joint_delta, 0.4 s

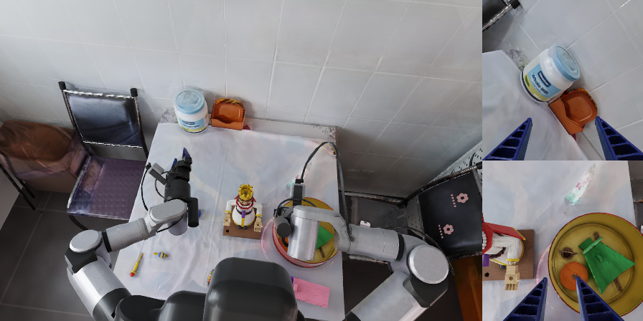R joints -94 -71 66 -133 -72 86 -2, 392 -154 303, 54 -2 -84, 0 -100 2, 31. L joints -47 60 -57 -108 -15 69 -57, 587 275 263, 95 24 -21, 31 -57 76, 66. Camera 28 0 1264, 49 3 -87, 11 -99 2

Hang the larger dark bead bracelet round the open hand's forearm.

R500500500500500500500501 L499439543499605607466501
